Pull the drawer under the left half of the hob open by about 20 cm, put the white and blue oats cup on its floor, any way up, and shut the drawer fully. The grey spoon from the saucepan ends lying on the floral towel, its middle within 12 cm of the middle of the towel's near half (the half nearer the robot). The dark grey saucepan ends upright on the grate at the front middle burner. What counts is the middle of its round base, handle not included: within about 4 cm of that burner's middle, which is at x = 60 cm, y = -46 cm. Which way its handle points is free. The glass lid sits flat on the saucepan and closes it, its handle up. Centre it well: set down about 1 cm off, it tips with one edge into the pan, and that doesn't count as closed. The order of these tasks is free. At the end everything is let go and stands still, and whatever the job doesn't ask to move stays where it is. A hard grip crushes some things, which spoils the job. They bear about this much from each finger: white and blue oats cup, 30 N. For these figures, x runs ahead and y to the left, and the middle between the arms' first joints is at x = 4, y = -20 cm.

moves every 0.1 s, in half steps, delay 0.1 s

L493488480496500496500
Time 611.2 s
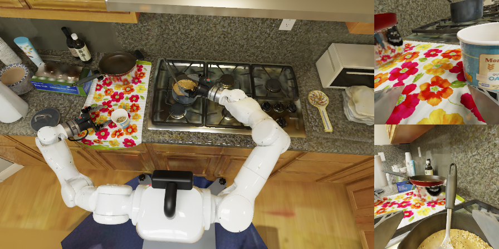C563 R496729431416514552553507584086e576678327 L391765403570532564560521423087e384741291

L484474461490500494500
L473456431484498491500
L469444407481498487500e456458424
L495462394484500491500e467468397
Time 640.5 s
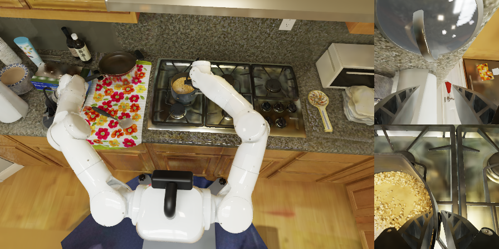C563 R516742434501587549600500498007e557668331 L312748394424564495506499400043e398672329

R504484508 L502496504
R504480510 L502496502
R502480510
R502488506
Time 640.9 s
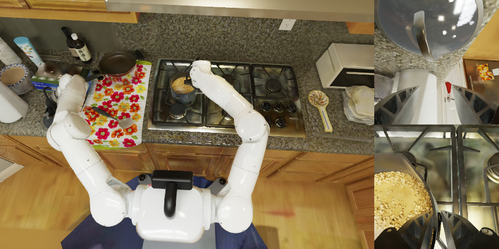C563 R516741434501587549600500498007e558669332 L312748394424565495506500400043e398672329

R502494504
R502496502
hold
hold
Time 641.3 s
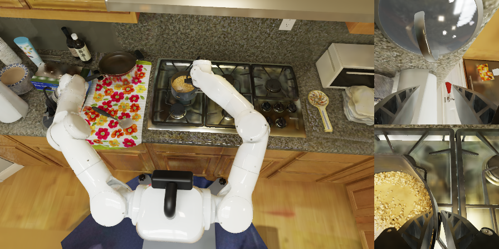C563 R517740435501587550600500498007e559669331 L313748394424565495506500400043e398673329

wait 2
R522500491 L506516510500494500500
R543500482 L513532519500490500500
R573500472 L515542519500494500496
R587498468500500502493 L507538512
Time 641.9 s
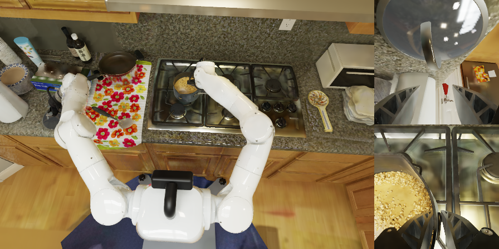C563 R524740432501587550600500498007e566668328 L314753397424565492511500401042e400679333

R592500463 L500534504
R592500461 L498532502
R588500462 L498518502500500500460
R588500462500500502493 L500508502500500500460
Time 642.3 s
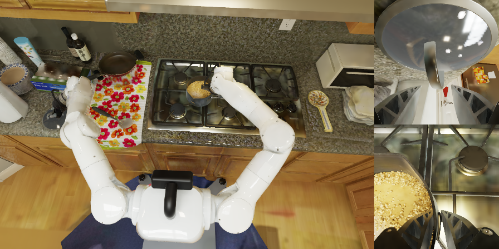C563 R542741424501587550600500498007e581668319 L314758397424564491511500401025e402684335

R588500462 L502502502500500500476
R588500462500502504493 L502502502500500500488
R586500462 L500502500500500500488
R584500462 L500502500500500500488
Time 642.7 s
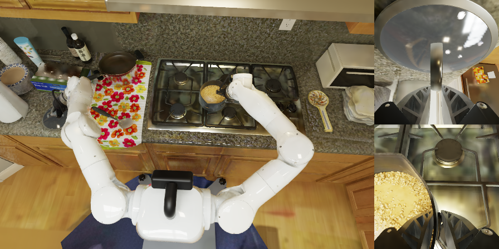C563 R558741418500587550600501498007e591671309 L314758397424564491511500401013e402685335

R584502462e539506442
R582502460e535506442
R570508467500500502493 L502482500
R557518475 L502460500
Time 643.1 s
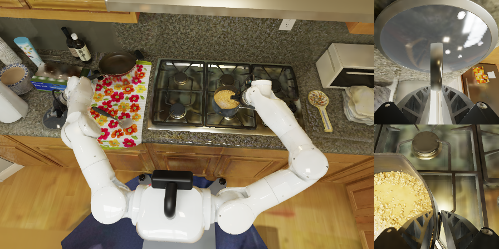C563 R577742410500586550600502498007e600674298 L315758397424565491511500401013e402682334

R527536483 L514422495
R506550492 L526398493
R492544494e496492504 L526408495
R492530494e494486504 L520430497
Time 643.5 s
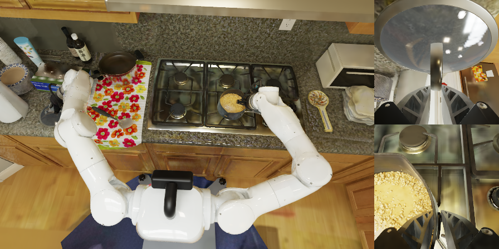C563 R581749408498586550600503498007e603677294 L320742396424565491511500401013e402673332

R496508498498500500523 L508462496
R496508498498500500523 L500482500
R496512494498498500516 L496494498
R498518490 L496492498
